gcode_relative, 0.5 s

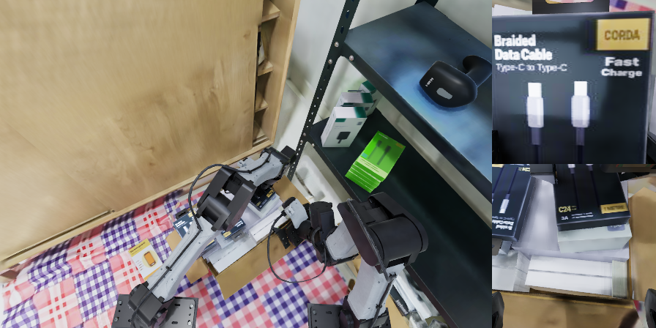R 286 -100 337, 51 52 -69, 71 -70 0, 97. L 419 5 280, 12 31 -95, 77 -62 -11, 87. Camera -8 31 1226, 49 1 -87, 4 -100 2

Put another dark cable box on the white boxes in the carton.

T1 G91 G1 X0.0 Y0.0 Z0.0 A0.0 B0.0 C0.0 S98.2
T2 G91 G1 X8.7 Y-0.5 Z49.8 A-1.0 B-1.2 C0.3 S61.2
